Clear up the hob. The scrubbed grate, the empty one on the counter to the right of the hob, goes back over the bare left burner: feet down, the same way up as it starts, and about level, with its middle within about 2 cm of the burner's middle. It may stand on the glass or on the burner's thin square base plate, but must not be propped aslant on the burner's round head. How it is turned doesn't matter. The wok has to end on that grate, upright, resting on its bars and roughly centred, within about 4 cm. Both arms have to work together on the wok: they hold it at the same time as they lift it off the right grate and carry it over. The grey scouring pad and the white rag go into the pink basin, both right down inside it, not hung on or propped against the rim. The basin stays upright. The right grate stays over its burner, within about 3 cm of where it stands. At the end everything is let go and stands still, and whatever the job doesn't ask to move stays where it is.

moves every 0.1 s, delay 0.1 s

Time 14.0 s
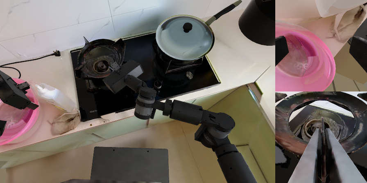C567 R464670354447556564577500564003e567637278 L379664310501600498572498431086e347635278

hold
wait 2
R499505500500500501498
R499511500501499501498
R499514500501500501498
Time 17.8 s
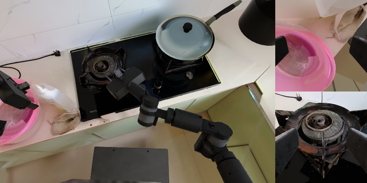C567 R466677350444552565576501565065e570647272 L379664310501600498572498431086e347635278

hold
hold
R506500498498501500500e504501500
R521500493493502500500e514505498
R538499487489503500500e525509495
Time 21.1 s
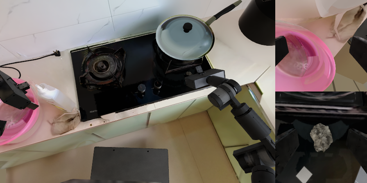C567 R569699359481579559595500531065e614651255 L379664310501600498572498431086e347635278

R498509506e506487507
R499507505e509484507
R501505505
R499502503500500500460
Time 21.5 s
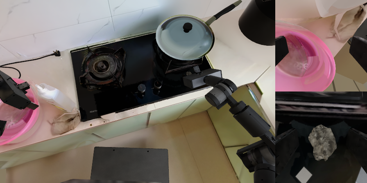C567 R569702361481579559595500531065e615649257 L379664310501600498572498431086e347635278

R499501500500500501460
R500500500500500500460
R500500500500500500471
R500500500500500500476
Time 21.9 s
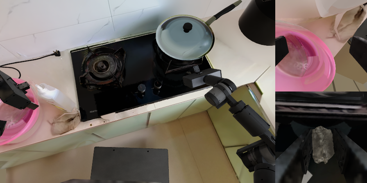C567 R568702362481579559595500531025e615648257 L379664310501600498572498431086e347635278

R500500500500500500476
R500500500500500500476
R501494498
R502488497
R502487496e511486502
R502487496e512484502
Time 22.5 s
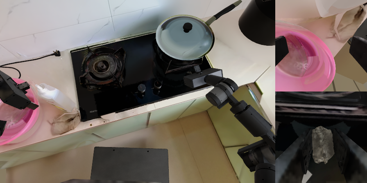C567 R569699360481579558595500531025e617647257 L379664310501600498572498431086e347635278

R503487496
R502487496
R501493498
R500498500
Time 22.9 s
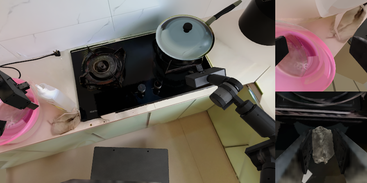C567 R569695359481579558595500532025e620643257 L379664310501600498572498431086e347635278

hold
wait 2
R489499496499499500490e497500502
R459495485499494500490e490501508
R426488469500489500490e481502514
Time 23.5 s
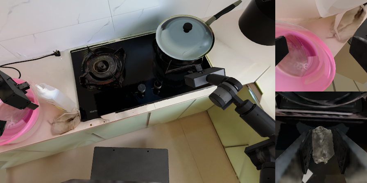C567 R562693356478579557594501535025e617643259 L379664310501600498572498431086e347635278

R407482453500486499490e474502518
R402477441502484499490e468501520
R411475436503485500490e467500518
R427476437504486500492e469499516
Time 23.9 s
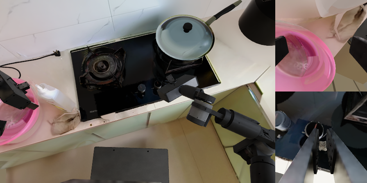C567 R521684333467578553584499554000e606644266 L379664310501600498572498431086e347635278

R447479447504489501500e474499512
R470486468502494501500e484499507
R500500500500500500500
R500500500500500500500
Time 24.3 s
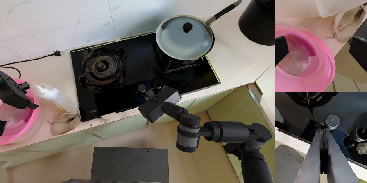C567 R507679321461576552579498562000e598643271 L379664310501600498572498431086e347635278

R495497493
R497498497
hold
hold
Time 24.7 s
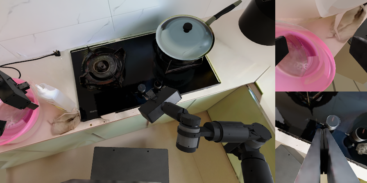C567 R506678319461576552578498562000e599644270 L379664310501600498572498431086e347635278

R505503503499500499540
R509505506499500499540
R511505506499500499540e502514490
R512506506498500499538e500517489
R510507505497500500523
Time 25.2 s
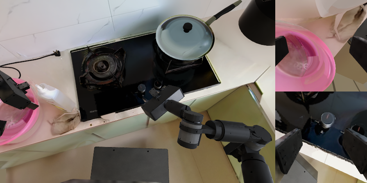C567 R511680322462578550578498562074e600646268 L379664310501600498572498431086e347635278

R510505506
R507503504499500499500
R508504504e498509495
R510505506499499499500e499511492
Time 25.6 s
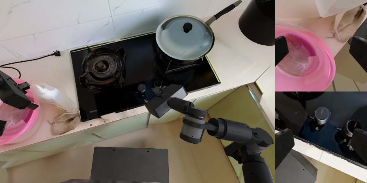C567 R514682324463579548578498563078e602647266 L379664310501600498572498431086e347635278

R511506506498499499500
R511506506498500499500
R511506506498500499500
R511505506
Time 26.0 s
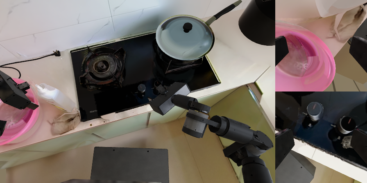C567 R519685326464581546577499563078e603649265 L379664310501600498572498431086e347635278

R507503504499500499500
R507504504
R510505506499500499500
R512505507498500499500
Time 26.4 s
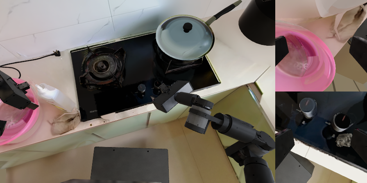C567 R523687328465582544577499563078e605648264 L379664310501600498572498431086e347635278

R511505506498499499500
R510505505
R509504505499500499500
R508504505
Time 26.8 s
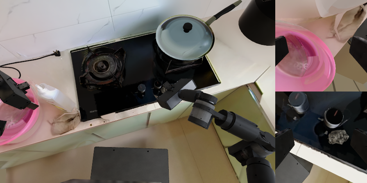C567 R528689330466584542577499564078e607647264 L379664310501600498572498431086e347635278

R507503504499500499500
R506503504e506490503
R506503504499500500500e507490503
R507502503
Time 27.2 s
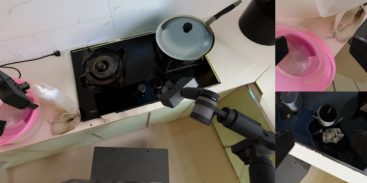C567 R531690332466585541577500564078e609645264 L379664310501600498572498431086e347635278

R505502503499500499500
R504502503
R504502502
R503502502
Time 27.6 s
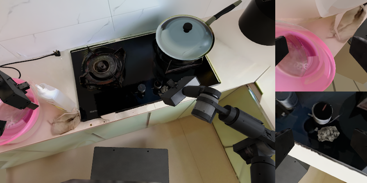C567 R533690334467585540577500564078e610644264 L379664310501600498572498431086e347635278

R503502502499500500500e503493502
R503501501e504492503
R503501501
R502501501
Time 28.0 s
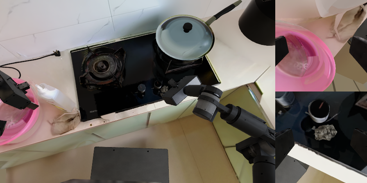C567 R534691334467586540577500564078e611642264 L379664310501600498572498431086e347635278

R502501501499499499500
R502501501
R502500502
R502501501
